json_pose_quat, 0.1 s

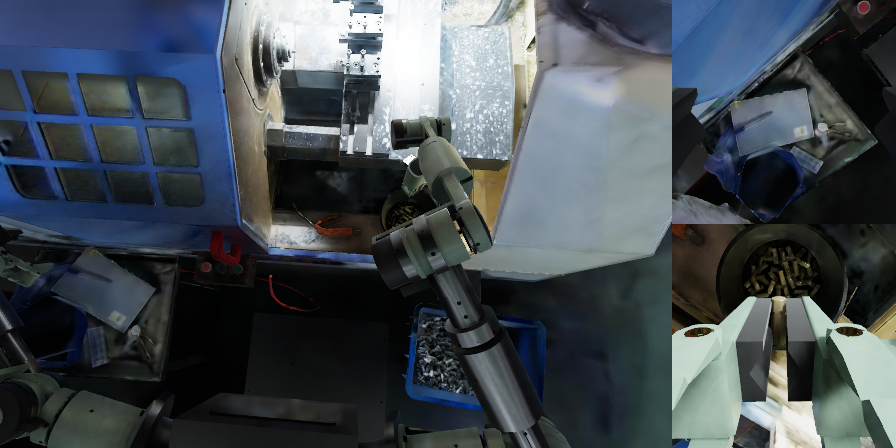R 548 -260 319, 0 0 -100, 65 -76 0, 7. L 279 515 583, 23 -5 -97, -63 -77 -10, 75. Camera 196 -113 1340, 23 5 -97, 8 -100 -3
{"right": {"position": [0.548, -0.260, 0.319], "rotation": [0.000, 0.938, 0.346, 0.000], "gripper": 0.007}, "left": {"position": [0.279, 0.515, 0.583], "rotation": [0.014, -0.933, 0.340, -0.116], "gripper": 0.075}}

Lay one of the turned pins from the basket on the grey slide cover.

{"right": {"position": [0.543, -0.255, 0.364], "rotation": [0.000, 0.950, 0.313, 0.002], "gripper": 0.000}}
